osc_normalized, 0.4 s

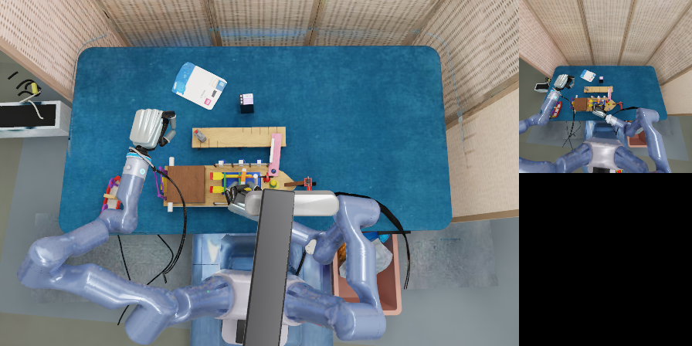R 334 68 219, 86 6 -51, -8 100 -1, 27, tips -33 84 130, -32 134 132, -28 83 92, -42 84 79, -72 98 93. L 466 268 336, 20 -60 -77, 95 -6 30, 1, tips 14 89 118, 11 115 118, 15 85 84, 29 85 71, 58 99 87. Camera 167 9 1422, 17 1 -99, 6 -100 0

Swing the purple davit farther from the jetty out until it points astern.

[-0.172, -0.038, 0.130, 0.042, 0.035, -0.011, 0.27, 0.000, 0.000, 0.000, 0.000, 0.000, 0.000, 0.000, 0.000, 0.000, 0.000, 0.000, 0.000, 0.000, 0.000, 0.000, -0.144, 0.387, -0.249, 0.362, 0.421, 0.341, 1.00, 0.000, 0.000, 0.000, -0.002, -0.008, -0.005, 0.000, 0.000, 0.000, 0.000, 0.000, 0.000, 0.000, 0.000, 0.000]
